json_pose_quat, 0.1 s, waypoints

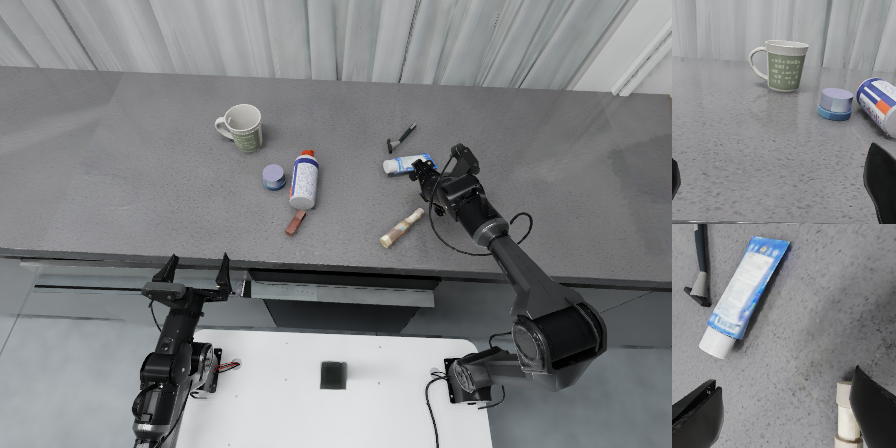R 379 -199 104, 61 3 -79, -59 -65 -48, 70. L 182 287 83, 100 -3 -7, -3 -100 2, 99. Camera -109 8 795, 48 0 -88, 3 -100 2
{"right": {"position": [0.379, -0.199, 0.104], "rotation": [0.148, -0.860, 0.392, -0.289], "gripper": 0.070}, "left": {"position": [0.182, 0.287, 0.083], "rotation": [0.018, 0.731, -0.002, 0.682], "gripper": 0.099}}

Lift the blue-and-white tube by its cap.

{"right": {"position": [0.416, -0.172, 0.130], "rotation": [0.147, -0.825, 0.486, -0.249], "gripper": 0.068}}
